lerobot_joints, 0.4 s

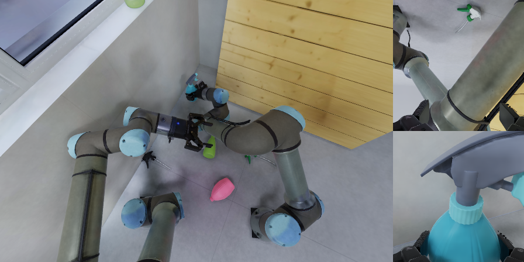R joints -53 -138 -87 10 101 -187, 741 149 106, 54 63 -56, 77 -64 2, 81. L joints -75 -63 -120 -118 26 124, 313 0 378, 2 -93 -37, 100 2 0, 87. Camera 59 15 965, 41 7 -91, 9 -99 -4
{"right_j1.pos": -52.8, "right_j2.pos": -138.1, "right_j3.pos": -87.5, "right_j4.pos": 10.2, "right_j5.pos": 100.5, "right_j6.pos": -187.2, "right_grip.pos": 93, "left_j1.pos": -75.3, "left_j2.pos": -62.9, "left_j3.pos": -119.9, "left_j4.pos": -118.5, "left_j5.pos": 25.5, "left_j6.pos": 124.1, "left_grip.pos": 99}

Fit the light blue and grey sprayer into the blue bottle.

{"right_j1.pos": -52.7, "right_j2.pos": -139.4, "right_j3.pos": -87.4, "right_j4.pos": 11.5, "right_j5.pos": 100.5, "right_j6.pos": -187.1, "right_grip.pos": 48, "left_j1.pos": -75.3, "left_j2.pos": -62.9, "left_j3.pos": -119.9, "left_j4.pos": -118.5, "left_j5.pos": 25.5, "left_j6.pos": 124.1, "left_grip.pos": 100}
